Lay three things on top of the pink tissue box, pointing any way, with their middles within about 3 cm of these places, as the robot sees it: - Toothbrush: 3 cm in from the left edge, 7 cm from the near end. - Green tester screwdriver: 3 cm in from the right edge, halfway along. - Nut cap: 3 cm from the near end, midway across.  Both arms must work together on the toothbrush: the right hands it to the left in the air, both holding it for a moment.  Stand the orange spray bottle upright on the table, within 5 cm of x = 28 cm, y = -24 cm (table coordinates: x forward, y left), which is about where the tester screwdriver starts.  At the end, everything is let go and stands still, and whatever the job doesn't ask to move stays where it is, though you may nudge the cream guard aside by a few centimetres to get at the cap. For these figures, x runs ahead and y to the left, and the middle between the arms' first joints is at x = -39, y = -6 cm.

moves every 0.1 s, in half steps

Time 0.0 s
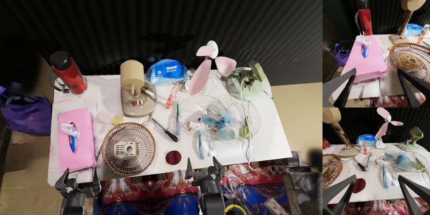C568 R556710278494535594600502505099e574710159 L441712268494537593600502505099e438709147

R510524507487496498488
R518548516475494497488
R529558525472494494480
R535552533475494494487
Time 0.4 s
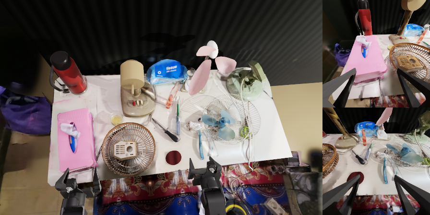C568 R558719279491549586599501510077e577709162 L441712268494537593600502505099e438709147

R532548530475494497481
R529544525477494497488
R526534522483496497494
R520520514489498497500
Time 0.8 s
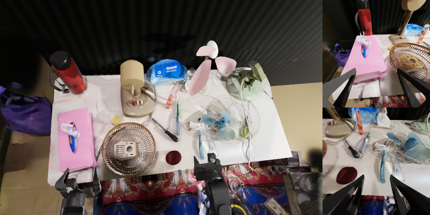C568 R562728282489562578599500514060e582708168 L441712268494537593600502505099e438709147

R514514514492498497487
R511512514493498498487
R515512516492498500493
R512512513492498500500
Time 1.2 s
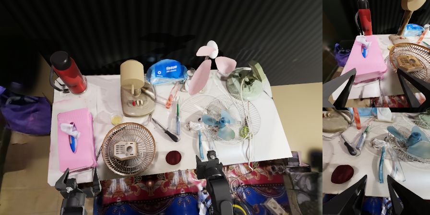C568 R563731283488566574599501515047e583707171 L441712268494537593600502505099e438709147

R514510514493500498500
R511508514493498498500
R510508513493498498500
R511506512
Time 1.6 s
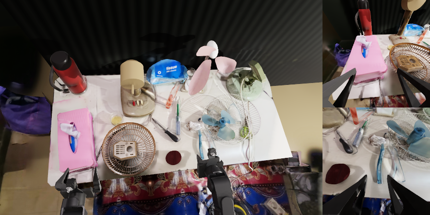C568 R565734284488570571599500516047e584706173 L441712268494537593600502505099e438709147

R506502509
R503498509
R503494509
R503494509
R503494509
R503494509
R503494509
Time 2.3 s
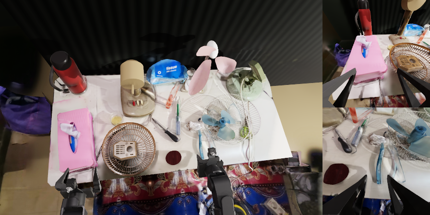C568 R565734284488570570599500516047e584706174 L441712268494537593600502505099e438709147

R504494507
R503498503
hold
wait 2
R500506506
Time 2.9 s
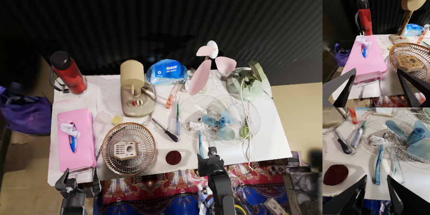C568 R565734285488570570599500516047e585706175 L441712268494537593600502505099e438709147

R500510508
R503510509
R503508509
R503510509
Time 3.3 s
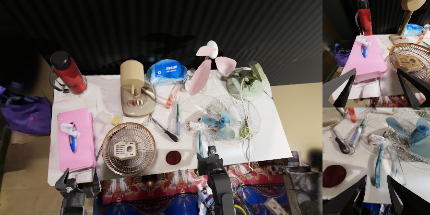C568 R565736286488571570599501516047e585706176 L441712268494537593600502505099e438709147

R503510509
R504512507
R503512506
R503510506
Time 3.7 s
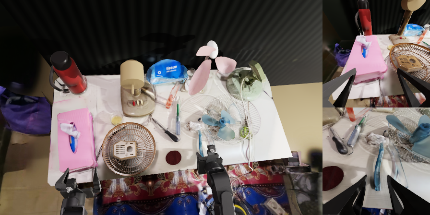C568 R565738287488571570599501516047e585706177 L441712268494537593600502505099e438709147

R504512504
R503514503
R503512503
R501512501
